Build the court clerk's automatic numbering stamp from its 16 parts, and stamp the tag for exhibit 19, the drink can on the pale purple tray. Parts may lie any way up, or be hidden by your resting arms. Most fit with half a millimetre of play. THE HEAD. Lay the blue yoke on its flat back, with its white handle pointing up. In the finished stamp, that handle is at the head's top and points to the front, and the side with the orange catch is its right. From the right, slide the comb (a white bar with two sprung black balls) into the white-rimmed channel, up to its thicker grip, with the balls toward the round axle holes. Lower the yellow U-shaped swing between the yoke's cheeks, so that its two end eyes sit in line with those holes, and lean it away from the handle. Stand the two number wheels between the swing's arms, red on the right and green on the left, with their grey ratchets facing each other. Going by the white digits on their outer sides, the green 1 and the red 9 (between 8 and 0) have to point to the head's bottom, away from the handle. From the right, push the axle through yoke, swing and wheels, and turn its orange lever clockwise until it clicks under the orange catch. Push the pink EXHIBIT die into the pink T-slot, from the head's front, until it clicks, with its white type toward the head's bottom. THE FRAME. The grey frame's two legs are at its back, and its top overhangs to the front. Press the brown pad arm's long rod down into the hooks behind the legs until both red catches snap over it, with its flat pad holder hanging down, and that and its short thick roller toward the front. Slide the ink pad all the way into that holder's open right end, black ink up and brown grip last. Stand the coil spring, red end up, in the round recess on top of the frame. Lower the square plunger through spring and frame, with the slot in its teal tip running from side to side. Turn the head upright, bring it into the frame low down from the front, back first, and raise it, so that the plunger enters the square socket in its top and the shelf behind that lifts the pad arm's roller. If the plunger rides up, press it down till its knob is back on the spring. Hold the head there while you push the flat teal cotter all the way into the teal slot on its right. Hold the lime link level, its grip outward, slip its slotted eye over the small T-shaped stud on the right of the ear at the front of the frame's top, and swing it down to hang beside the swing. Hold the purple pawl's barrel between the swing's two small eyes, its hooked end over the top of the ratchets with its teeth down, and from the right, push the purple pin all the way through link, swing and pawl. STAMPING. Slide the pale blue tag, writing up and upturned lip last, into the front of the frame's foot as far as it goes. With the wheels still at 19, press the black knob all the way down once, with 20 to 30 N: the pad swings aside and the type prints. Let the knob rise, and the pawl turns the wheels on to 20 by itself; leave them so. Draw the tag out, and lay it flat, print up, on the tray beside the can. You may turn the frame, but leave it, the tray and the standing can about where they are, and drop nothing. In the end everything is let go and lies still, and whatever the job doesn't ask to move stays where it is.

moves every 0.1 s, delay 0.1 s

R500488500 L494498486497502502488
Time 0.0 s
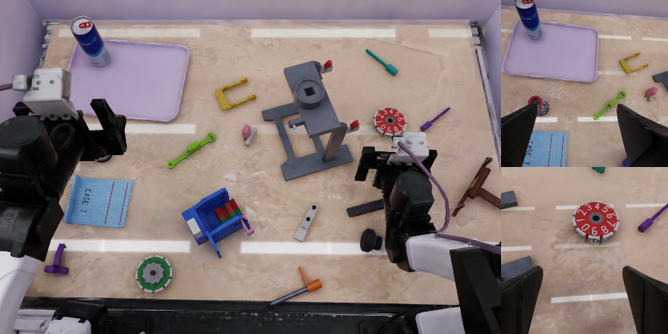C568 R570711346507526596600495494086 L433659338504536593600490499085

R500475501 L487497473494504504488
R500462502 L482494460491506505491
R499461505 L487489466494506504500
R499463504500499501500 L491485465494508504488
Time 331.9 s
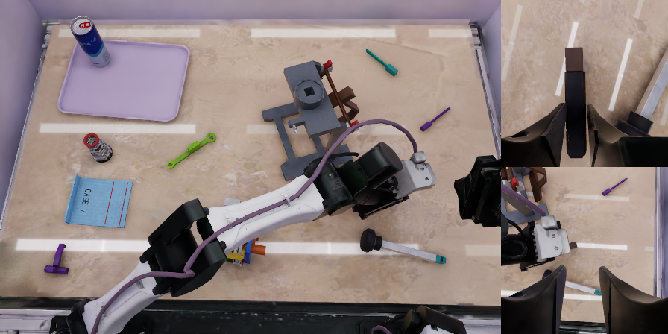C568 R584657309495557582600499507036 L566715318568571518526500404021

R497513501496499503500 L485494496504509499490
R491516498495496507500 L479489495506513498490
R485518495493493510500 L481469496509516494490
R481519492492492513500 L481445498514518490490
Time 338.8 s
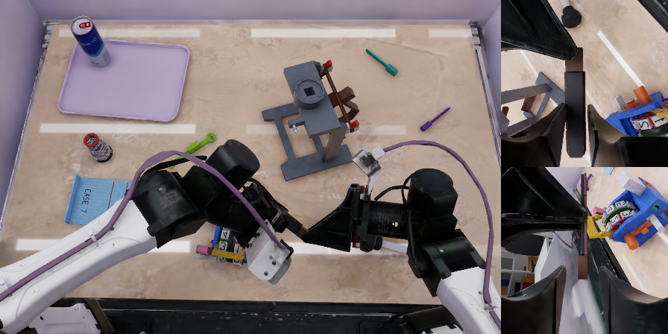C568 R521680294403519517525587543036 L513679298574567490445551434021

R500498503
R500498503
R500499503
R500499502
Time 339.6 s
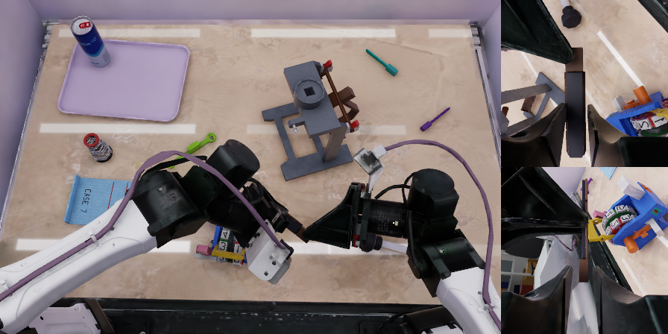C568 R521680295404519519525587543009 L513679298574567490445551434021

R500499499501500500492
R500499499501499500492
R500499499501500500492
hold
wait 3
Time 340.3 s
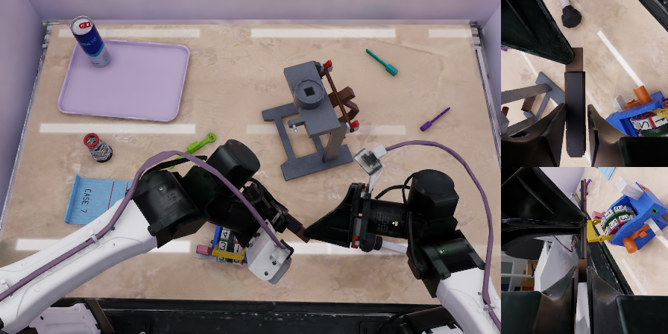C568 R521680295404519520526587543009 L513679298574567490445552435021

hold
L500500500500500500520
L500500500500500500520
L500500500500500500519
hold
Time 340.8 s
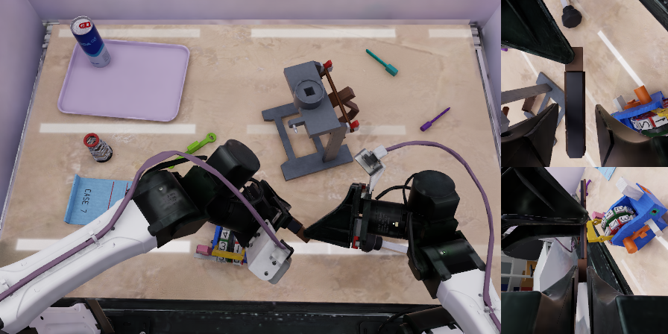C568 R521679295404518520526586544009 L513679298574567490445552435040

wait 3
L500495501
L501491501501500498500
L497488500500501499500
L494485499
L490481498500502499500
L488475498501503497500
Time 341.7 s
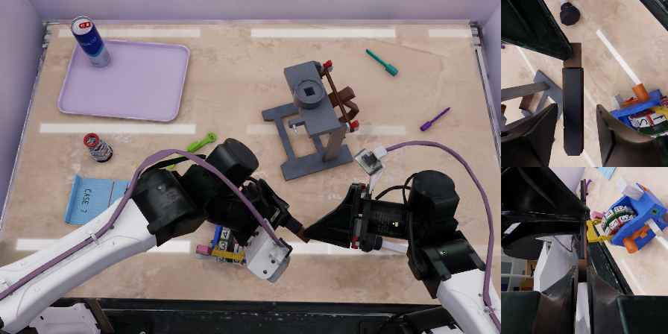C568 R521680295404519520526586543010 L511680299572568490445549433040

L489473498502503496500
L490474497502504496500
L493475495502504496500
L494477496502504496500
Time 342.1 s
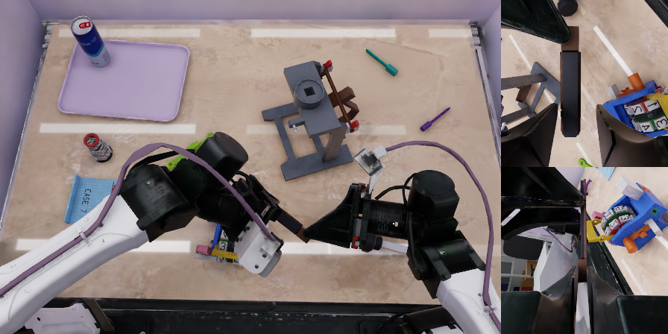C568 R521680295404519520526586543010 L507678300572569492445549432040

L493478496501503497500
L495478496502503496500
L498478495502504495500
L501479494502504495500
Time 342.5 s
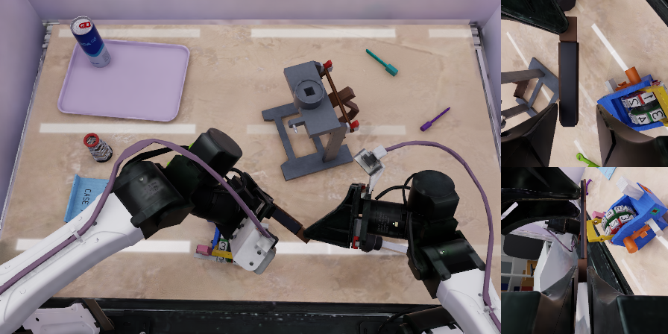C568 R521680295404518520526586543010 L505678301571570492445548431040

L502481494502504495500
L502481494502504495500
L502481495502504495500
L502482495502504495500
L502487497501503497500
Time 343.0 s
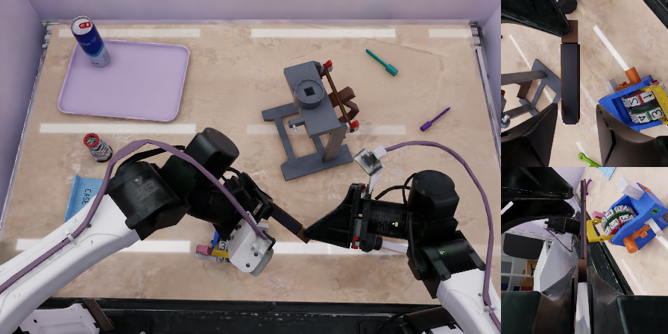C568 R521680295404518520526586543010 L505674300573568491445550433040

L501495498
hold
L500505500
L500505501
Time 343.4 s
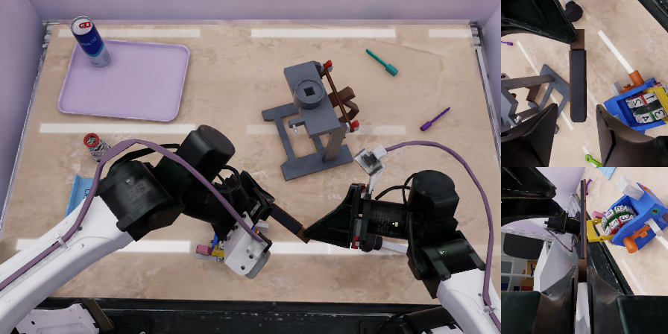C568 R521680295404518520525586543010 L505672299574567490445552435040

L500504501
L500504501
L500504501
L501504501
L500504501
L500504501
L500503501
hold
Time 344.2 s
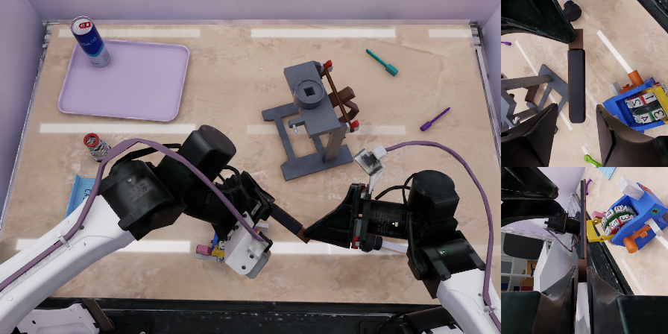C568 R521680295404518520525586543010 L505672299574567490445551434040

hold
R513508504500504499491 L496502503500496499500
R525516507499508497491 L492502505500493499500
R535523509499512497491 L489503506499490498500
R538527512499514496491 L486501506499488498500
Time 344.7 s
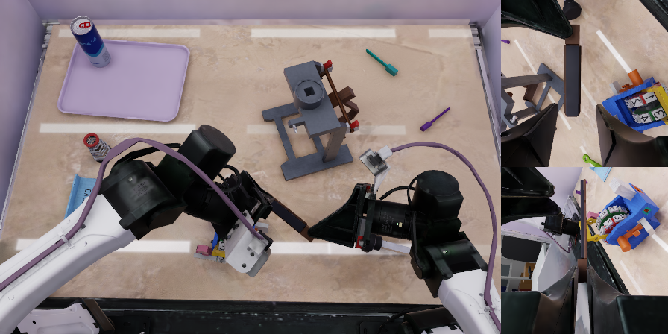C568 R527683297406520526530586541010 L504674300574567491446550432040

R535528511499513496491 L486497507500486497500
R534528513499514496491 L486496508501486497500
R523520508499509497491 L489497507501488497500
R522519508499509497491 L482496507499484496500
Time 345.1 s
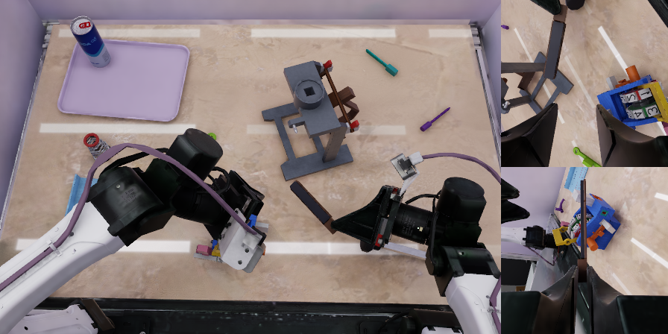C568 R538691302412524541540585535010 L501674301575566498454550427040

R522518509500509496491 L474494507498479494500
R527521512499512495491 L465493507496475493500
R530524513498514495491 L462490507496472492500
R533524516500515494491 L467491507495474493500
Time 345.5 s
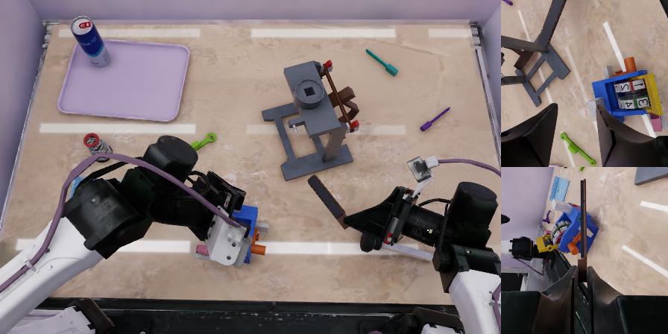C568 R545695305417527550546583531010 L492673302578562510471550418040

R536525519501516493491 L472495506495477494500
R540525523503518493491 L475498506495479495500
R530518518504513493491 L482501505496484496500
R529519520503514494491 L481499505497483496500
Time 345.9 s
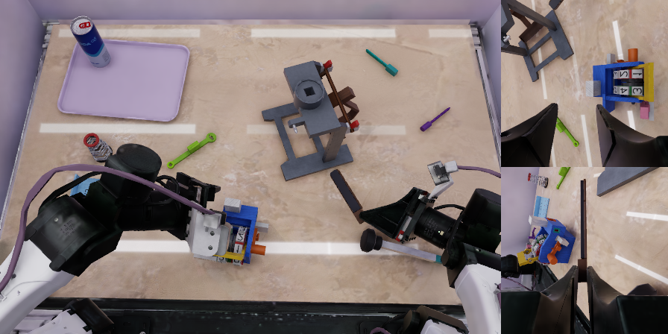C568 R555703310427531561553582521010 L484671303577559522490546412040

R530520522502515494491 L479498506497482495500
R533523524500517495491 L477497506497481495500
R517521530500514497491 L474498504496480495500
R499516536502510497491 L474501502494481496500
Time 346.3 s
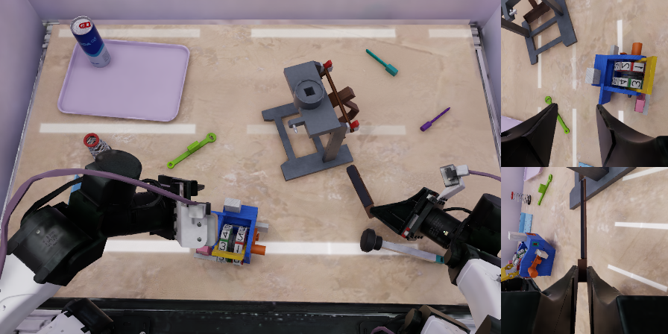C568 R561710314436534568558580514010 L478670304576557532504544410040

R485513540503506498491 L472506500492480497500
R486508541504505498491 L467506500491478496500
R495503542506506498491 L464506500491475495500
R504495535507507498491 L462503501492473494500
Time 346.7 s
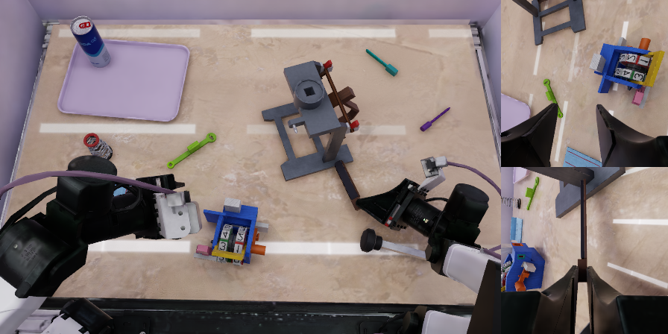C568 R554718321435537566558581512010 L470669305572556542523538410040

R508489529508506498491 L463501501492473494500
R509486523507506498491 L463494503493473493500
R509486522507505497491 L463488504494473492500
R509486522508505497491 L463488504495472491500
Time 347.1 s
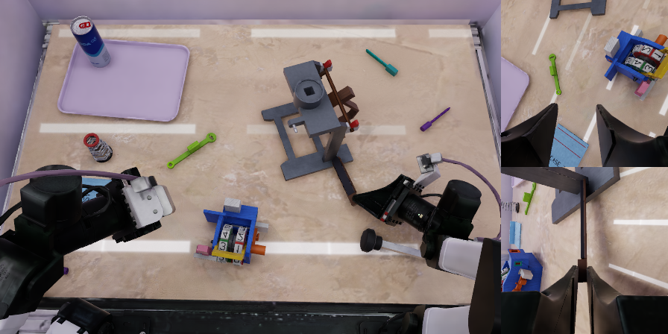C568 R554719323435537566557581512010 L459668306563554556547531417040

R509487522508505497491 L464485503496473491500
R509487522508505497491 L465484503496473491500
R508487521508504497491 L464485503496473491500
R508487518508504497491 L464489505495473492500
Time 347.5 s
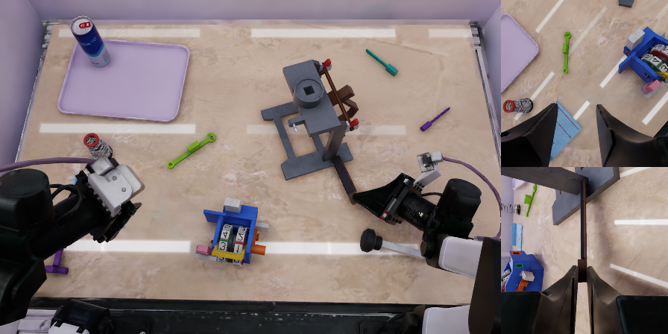C568 R555718324436536567557581511010 L448665307550554568569522431040

R506490513507502497491 L464492505494473492500
R503493507505501498491 L464491505494474493500
R500497500 L464489505495473493500
R495508486495498502491 L463488504496473493500
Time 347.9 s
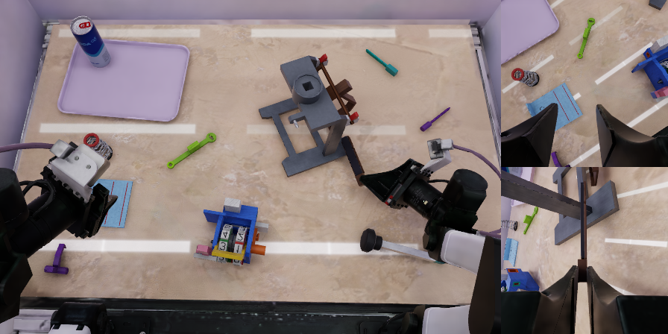C568 R558712333442530575563576519010 L436663308535555576586513451040

R493514481491497503491 L463490504496474493500
R493514481491497504491 L473491502498480495500
R494513483492497503491 L477490501499483496500
R495509486493498503491 L480489500500485496500
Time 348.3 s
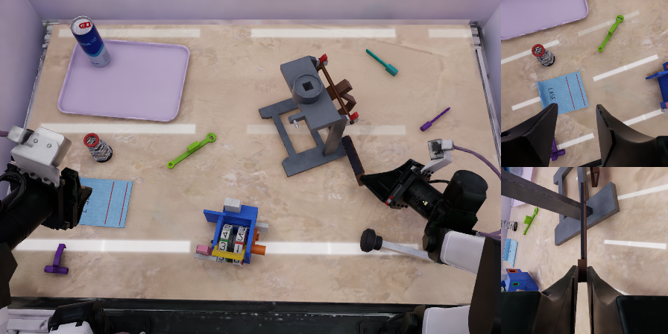C568 R557714330440532574562577516010 L427663310522558579595506469040

R496505491495498502491 L479488501500484496500
R498502495 L483488501501487497500
L487490502501490498500
L488490502501491499500
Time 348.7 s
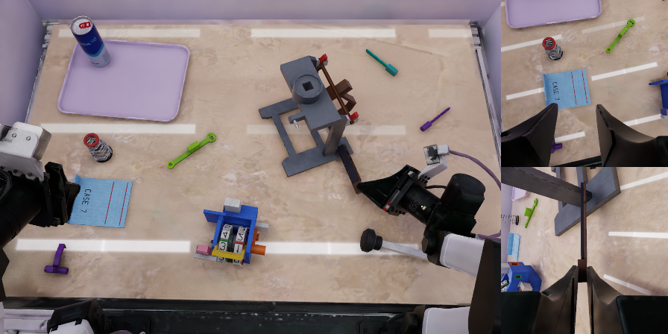C568 R556716328439534571560579513010 L423661310515558580598502480040

L487488502502491499500
R500499502 L487488503502492499500
R501499502 L487488503502492500500
R501499502 L488489503502492499500
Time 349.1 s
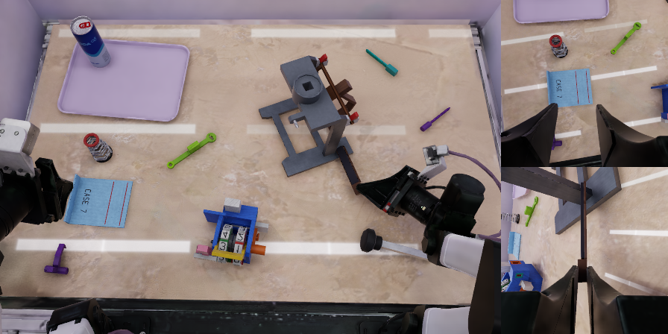C568 R556716328438534571559579513010 L419660310510559580599501487040

R501499503 L491489502503494500500
R500499502 L493491501503494500500
R501499502 L496491501503496500500
R501499503 L497491501503497500500
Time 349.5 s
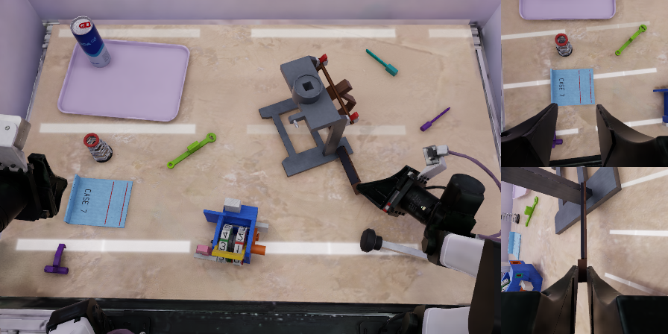C568 R556716328438534571559579513010 L418660311508560580599499490040

R501499502 L497491501503497501500
R500499502 L497491501503497501500
R501499502 L497492501503498501500
R501499502 L498493501502498501500
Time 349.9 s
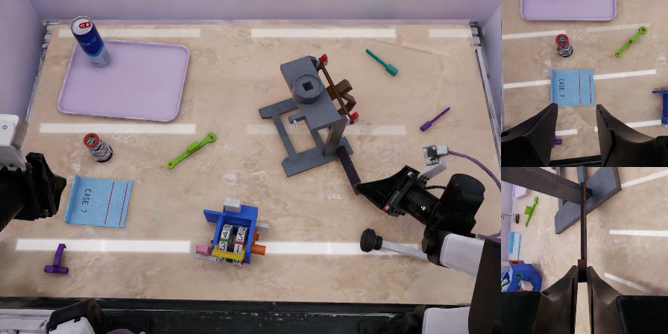C568 R556716328438534571560579513010 L417659311507559581600499491040

R501499502 L498495501
R501499502 L499497501
R501500502
hold
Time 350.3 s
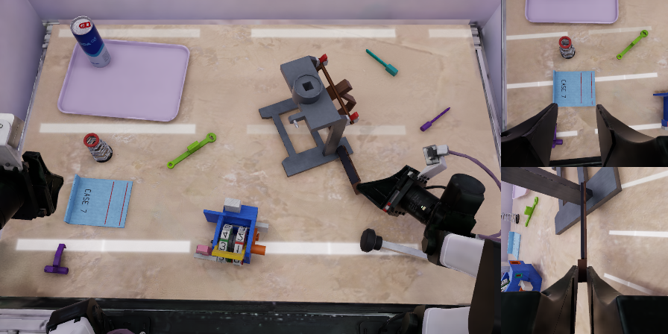C568 R556715328438534571560579514010 L417658311505558581600500493040

hold
hold
hold
hold
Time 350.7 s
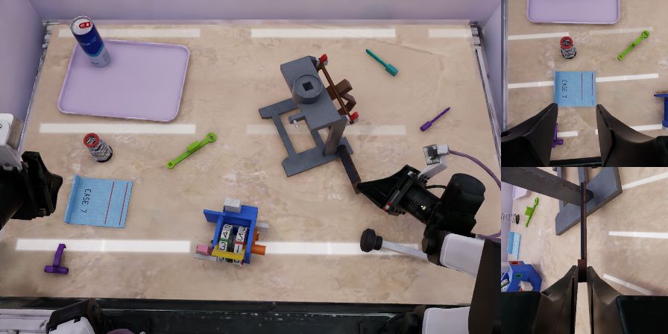C568 R556715328438534571560579515010 L417657311505558582600500494040

hold
hold
hold
hold
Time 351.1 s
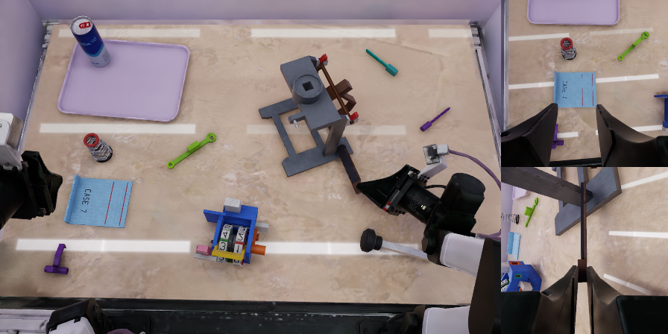C568 R556715328438534571560579514010 L417657311505557582600500493040

hold
R498499503502498500491
R496498507504495500491
R497499511504495500491
R497499512503495500491
R497498510502495501491
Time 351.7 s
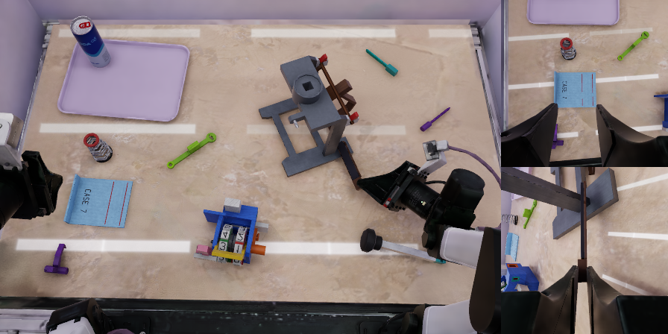C568 R557716332438533571560578516010 L417657311505557582600500493040

R496499508502495501491
R495499505501495501491
R496501503500497501491
R496501503
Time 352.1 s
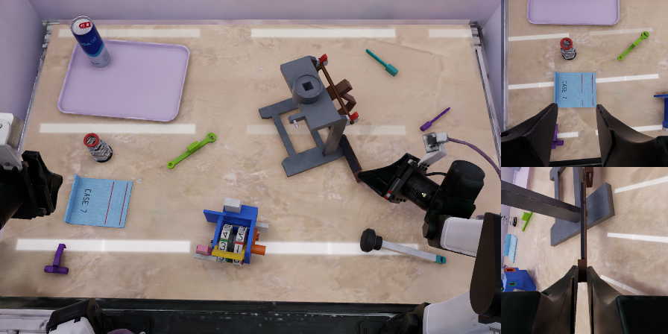C568 R558716335437532570560578518010 L417657311505557582600500493040

R497502503499499502491
R497502504
R497500502
R497499501
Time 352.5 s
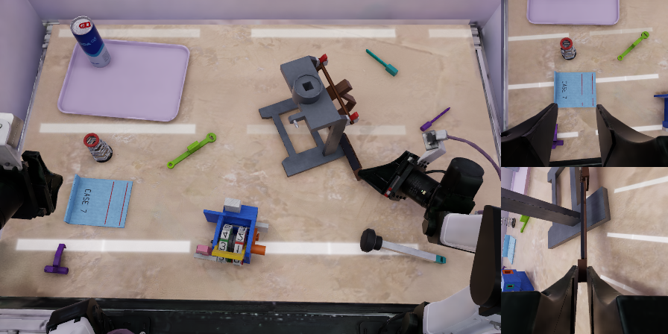C568 R558717337437533570560578518010 L417657311505558582600500493040

R496498500
R496499499
R496499498
R496499498
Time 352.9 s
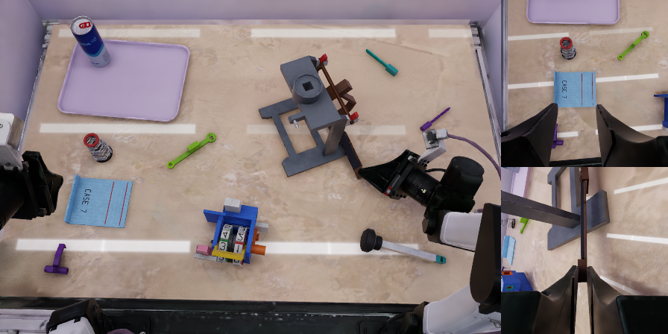C568 R558717337437532570560577519010 L417658311505558581600500493040

R496499498
R496499498
R497499498
R498499498
hold
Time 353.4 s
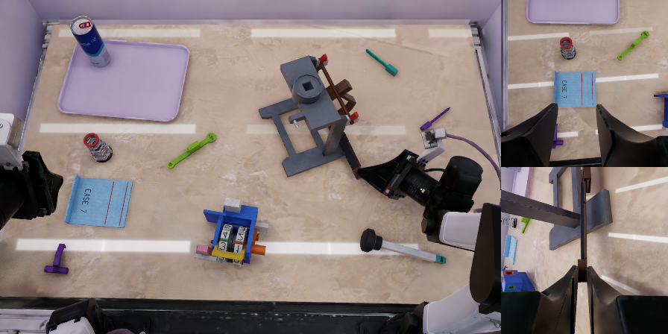C568 R557717337436532570559578518010 L417658311505558581600500493040

hold
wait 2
R501501503499502500491
R501501507
R501501510499504500491
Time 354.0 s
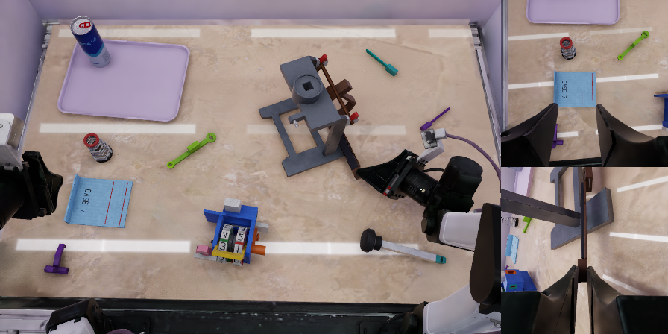C568 R557717337436532569558579518010 L417658311505558581600500493040

R502501510499504499491
R502503510499504499491
R502504510499503499491
R502503508500501499491
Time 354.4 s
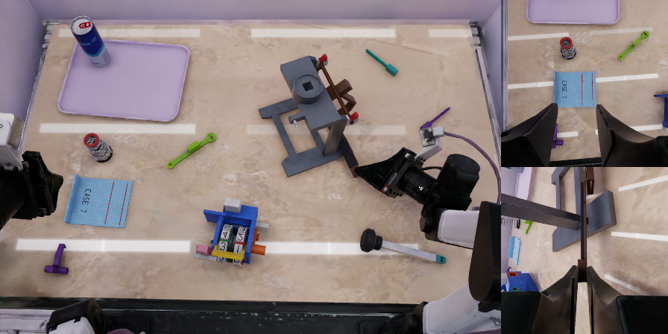C568 R556717338435532569558580517010 L417658311505558581600500493040

R501502505501500499491
R502501503
R502501502
R502501502
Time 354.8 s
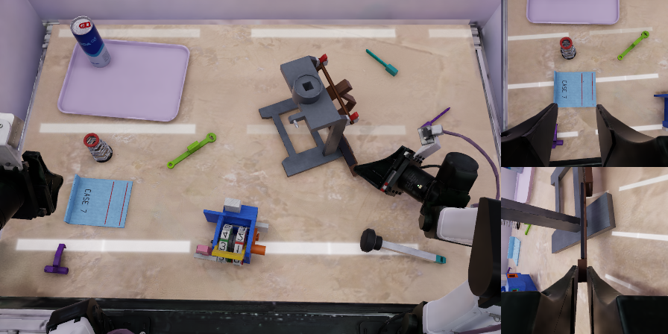C568 R556717339435532569558580517010 L417658311505558581600500493040

R501501502
R501502502
R501502502
R501501502
R501500502
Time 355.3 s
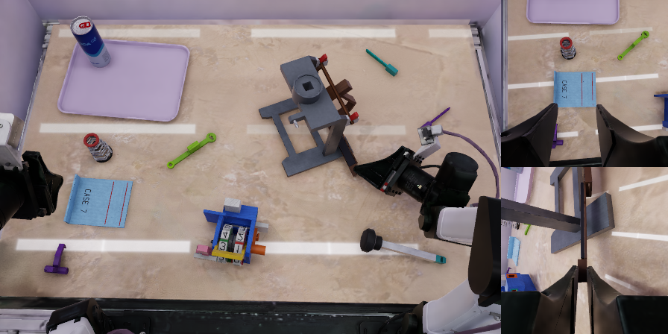C568 R556718339435532569558580517010 L417658311505558581600500493040

R501500502
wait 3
R504500502500502499491
R507501503500503500491
R508501503500503500491
R508503503500503500491
R507505502499503501491
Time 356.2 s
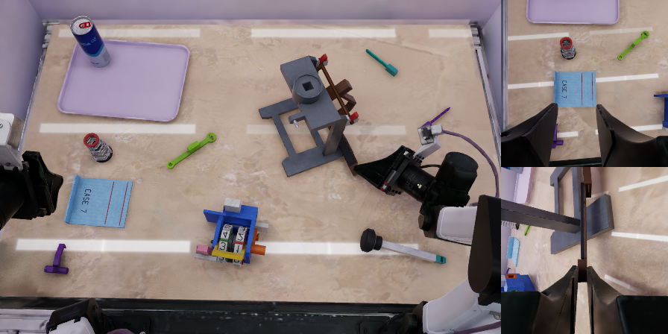C568 R556718339435532569558580518010 L417658311505558581600500493040

R505503502500502500491
R503501502501501499491
R502500502
R502500501
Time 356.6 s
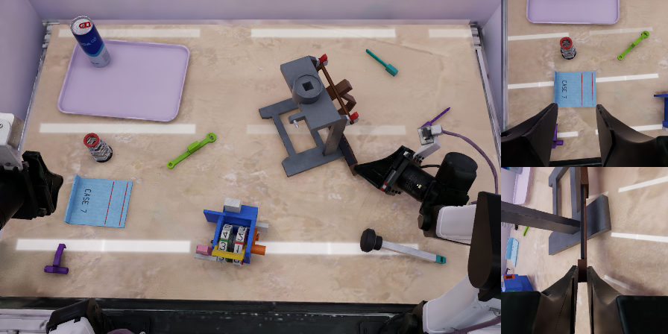C568 R556718340436531570558579518010 L417658311505558581600500493040

R504500501
R504500501
R504500501
R503500501
R503500501
R502500501
R502500501
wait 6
R500498503501500501507
R498497507501500502500
R498497507
R497497508502499502500
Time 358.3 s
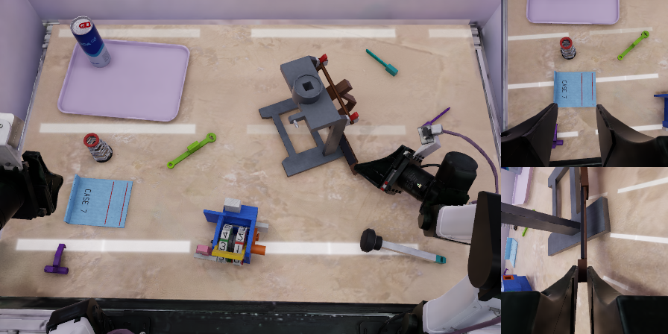C568 R556718341436531570558579519010 L417658311505558581600500493040

R496498507502498503500
R495499508503498503500
R495500508503497503500
R495502507502498502500
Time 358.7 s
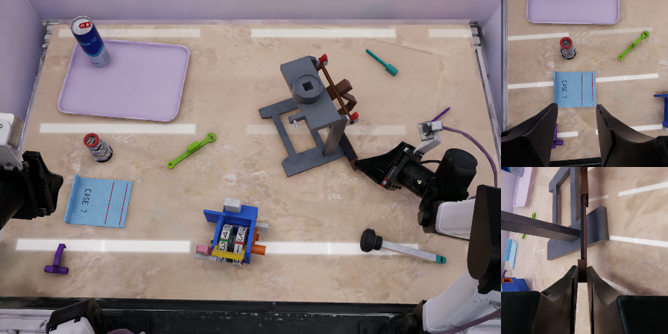C568 R556719343435529570558579521010 L417658311505558581600500493040

R495503507501498502500
R495503504
R496502503
R496501501
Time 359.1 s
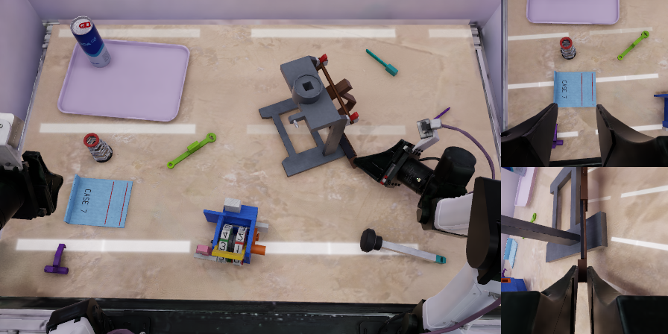C568 R556719344434527570557579524010 L417658311505558581600500493040

R496501501
R496501501
R497501501
R497500501
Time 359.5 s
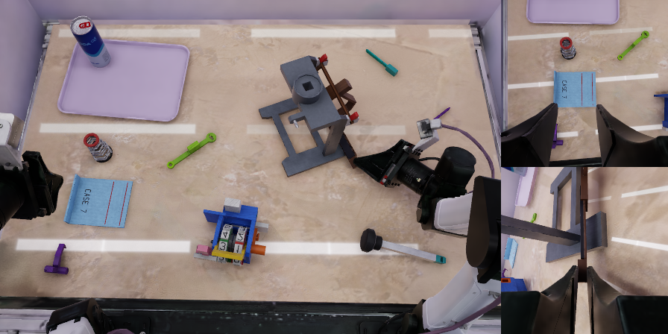C568 R556719344433527570557579524010 L417658311505558581600500493040

R497500501
R498500501
R498500501
hold
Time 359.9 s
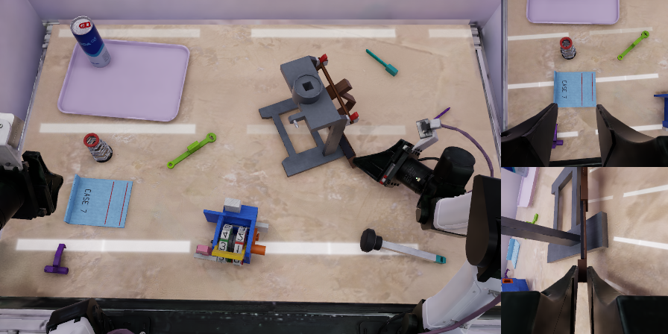C568 R556719345433527569556580523010 L417658311505558581600500493040

hold
hold
hold
hold
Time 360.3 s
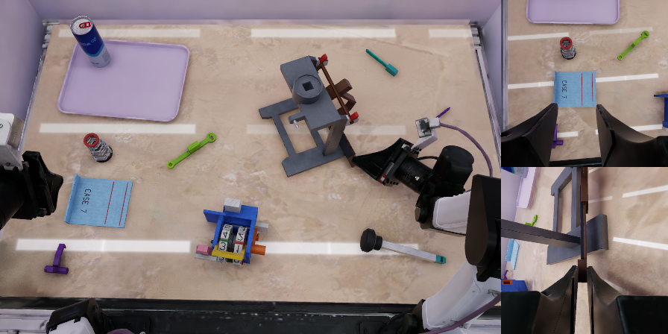C568 R555719345434527570556579523010 L417658311505558581600500493040

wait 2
R500501504499502500500
R500502509498504500500
R500501510498504500500
R499502510497503500500
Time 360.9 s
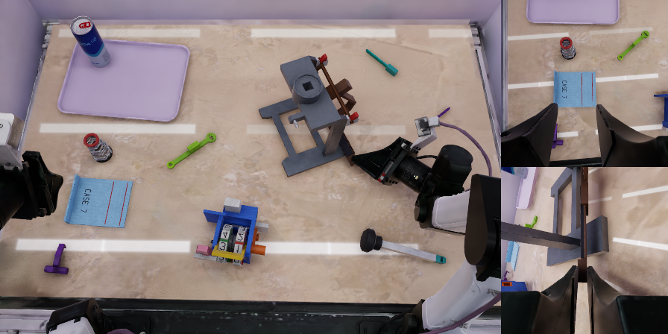C568 R555719346434527570556580522010 L417658311505558581600500493040

R499503510497503500500
R499503508497503500500
R498503509497503500500
R497504509497502500500
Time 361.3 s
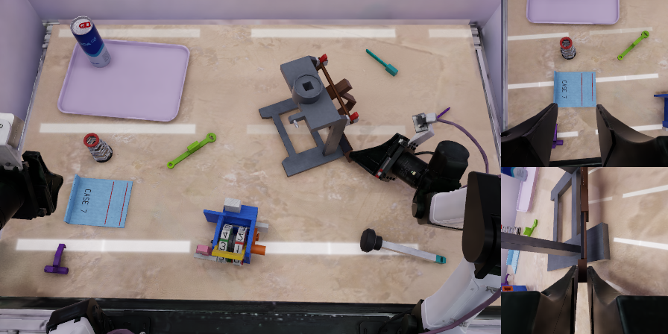C568 R554719348434527570556580521010 L417658311505558581600500493040

R498504507497502500500
R499502503499500500500
R499500500501499500500
hold
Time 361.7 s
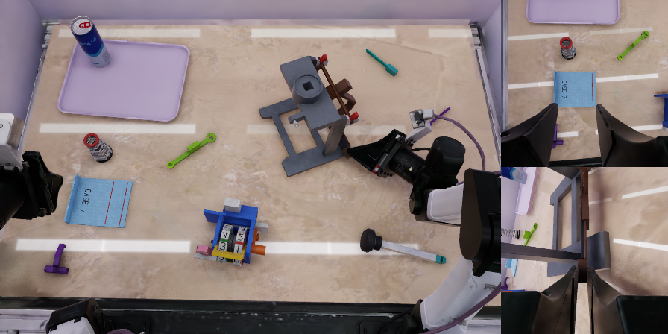C568 R553719350435527570556580521010 L417658311505558581600500493040

hold
hold
hold
R500500505499501500500
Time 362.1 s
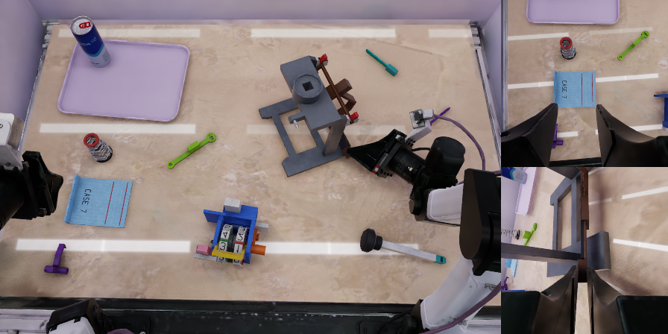C568 R553719350435527571556580522010 L417658311505558581600500493040

R500500510499503500500
R500500510499503500500
R498501511498503500500
R498501510
R498501509
